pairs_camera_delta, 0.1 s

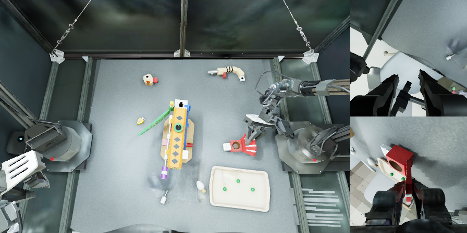R 281 99 782, -33 88 34, 84 11 53, 7. L -325 173 485, 18 55 82, 82 -54 18, 27. Camera 828, 0 -32 -95

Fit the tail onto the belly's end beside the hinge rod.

R: position x=-1 y=-7 z=-14 rotation rx=+0.0 ry=+0.1 rz=+0.3 grip=-7 | L: position x=+0 y=+0 z=+0 grip=+1
